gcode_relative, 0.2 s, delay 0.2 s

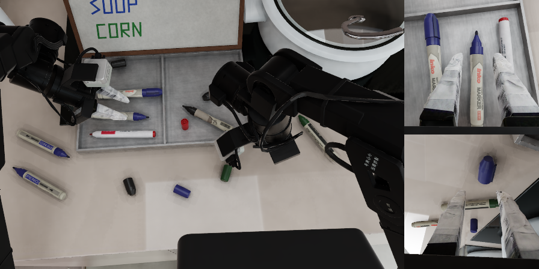R 315 -110 59, 8 -26 -96, 95 31 0, 35. L 395 189 59, -7 -74 -67, -99 10 0, 32. Camera 99 39 684, 35 -1 -94, -3 -100 0

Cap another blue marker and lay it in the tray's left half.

T1 G91 G1 X2.3 Y-1.1 Z-1.8 A0.0 B0.0 C0.0 S35.7
T2 G91 G1 X0.0 Y0.0 Z0.0 A0.0 B0.0 C0.0 S33.4
